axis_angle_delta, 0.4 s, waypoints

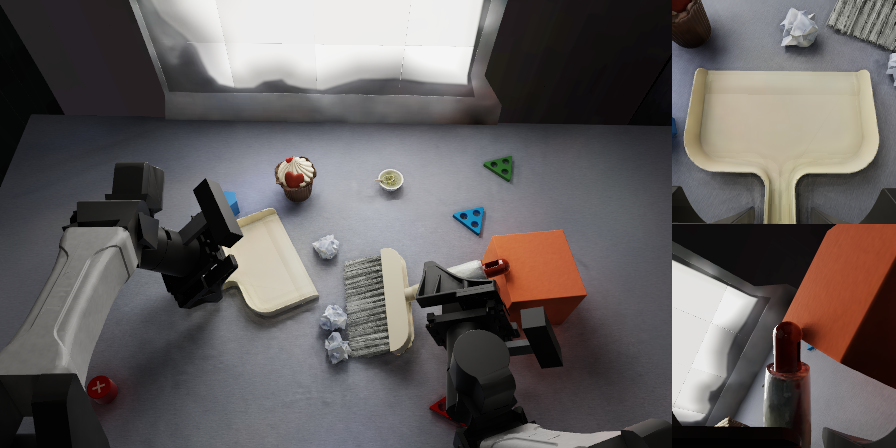R 499 -141 68, 97 -17 -18, -23 -45 -86, 66. L 532 188 18, 23 -52 -82, -91 -41 0, 48. Camera 154 7 771, 54 -1 -84, -3 -100 0

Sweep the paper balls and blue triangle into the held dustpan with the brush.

right position: 0.0 0.0 0.0; rotation: -0.68 -0.74 -0.03 0.1; gripper: 2.3
left position: 0.0 0.0 0.0; gripper: 0.3
